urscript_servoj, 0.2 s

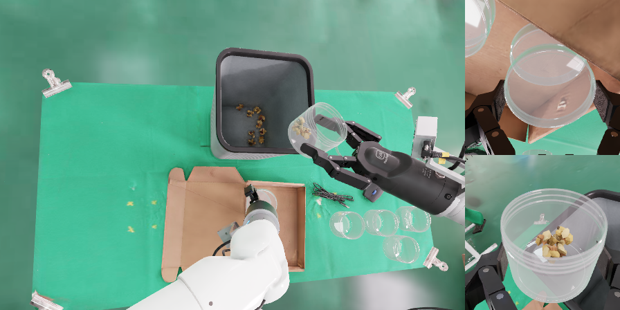R joints 93 -37 -52 74 -47 -47 46, 577 -54 384, 53 81 -26, 72 -59 -37, 80. L joints -110 81 96 -73 105 56 81, 454 -61 51, 18 -32 -93, 87 50 -1, 83. Camera 459 197 850, 16 -22 -96, -6 -98 21
servoj([1.6161, -0.6513, -0.9068, 1.2942, -0.8187, -0.8155, 0.7994]) # right
rq_move(47) # right
servoj([-1.9155, 1.4118, 1.6807, -1.2659, 1.8346, 0.9768, 1.4053]) # left
rq_move(38) # left

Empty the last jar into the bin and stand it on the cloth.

servoj([1.5859, -0.7281, -0.9165, 1.3147, -0.8328, -0.6818, 0.8343]) # right
rq_move(94) # right
servoj([-1.8898, 1.4184, 1.6884, -1.2468, 1.8454, 0.9600, 1.4210]) # left
rq_move(66) # left
